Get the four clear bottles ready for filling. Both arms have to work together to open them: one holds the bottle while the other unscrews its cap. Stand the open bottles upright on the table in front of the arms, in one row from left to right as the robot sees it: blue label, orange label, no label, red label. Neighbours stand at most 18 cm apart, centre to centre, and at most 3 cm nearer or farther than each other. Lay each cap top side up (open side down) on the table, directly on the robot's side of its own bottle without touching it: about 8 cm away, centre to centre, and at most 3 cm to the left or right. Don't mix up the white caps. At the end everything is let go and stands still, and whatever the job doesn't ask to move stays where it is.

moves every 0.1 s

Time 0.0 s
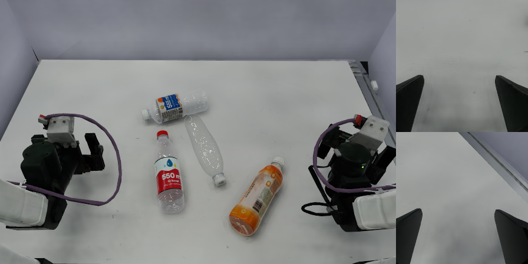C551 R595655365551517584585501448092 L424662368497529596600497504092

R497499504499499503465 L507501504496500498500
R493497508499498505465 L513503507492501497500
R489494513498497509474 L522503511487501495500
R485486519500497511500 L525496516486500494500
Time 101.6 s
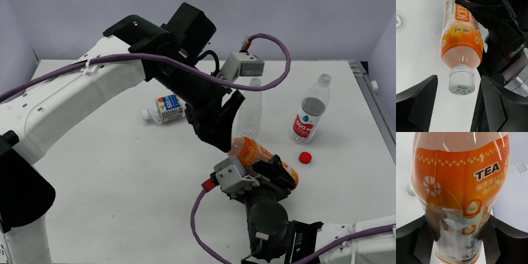C551 R532639342496504600570429506053 L514617341569572492521469407057

L502514502
L502514501
L502514501498500502500
L502514501498500502500
L501514501498500502500
L501514501498500502500
L501514501498500502500
L501514501498500502500
L501514501498500502500
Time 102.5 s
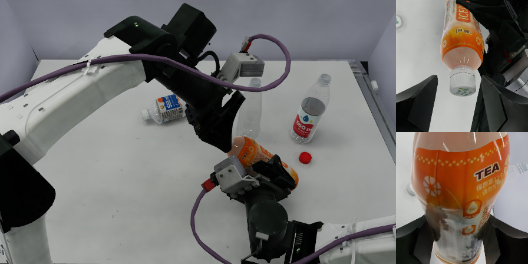C551 R532639342496504600570429506053 L514618341569572492522469407057

L501512501
L502509501
L502505501
L501503501
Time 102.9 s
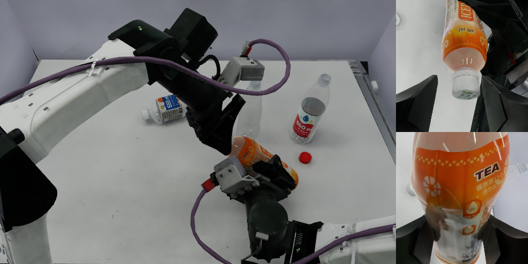C551 R532639342496504600570429506053 L514620341569572492522468408057

L501503500
L501503500
L501503500
L501503500
L500503500
L500503500
L500502500
L501502500
L501502500
L500502500
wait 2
L498496497
L495491495
L495491495
L495492495
L497494497
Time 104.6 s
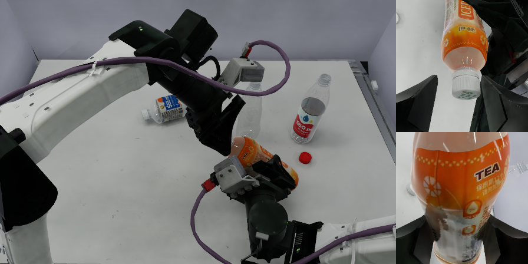C551 R532639342496504600570429506053 L514620341568573491522468408057

L499496499
L500498500
L501501501
L501502502
L501502502
L501501501
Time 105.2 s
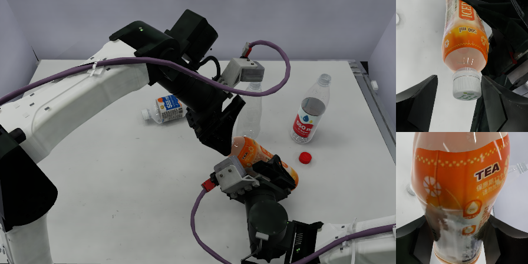C551 R532639342496504600570429506053 L514621341568573491522468408057

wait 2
L498495498
L495490496
L495490496
L495490496
L497492498
